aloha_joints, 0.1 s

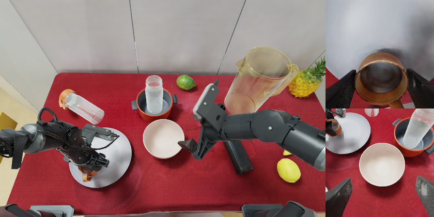R joints 33 70 -41 31 33 -50, 228 -91 215, 32 56 -76, 86 -50 0, 90. L joints -21 91 -29 -1 32 -5, 181 226 59, -1 1 -100, -29 -96 -1, 68. Camera -2 -1 702, 53 -2 -85, -1 -100 2
[-0.374, 1.590, -0.509, -0.024, 0.563, -0.088, 0.69, 0.575, 1.230, -0.715, 0.533, 0.572, -0.873, 0.90]

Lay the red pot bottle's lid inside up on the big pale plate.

[-0.379, 1.656, -0.483, -0.026, 0.446, -0.090, 0.52, 0.575, 1.230, -0.715, 0.533, 0.572, -0.873, 0.90]
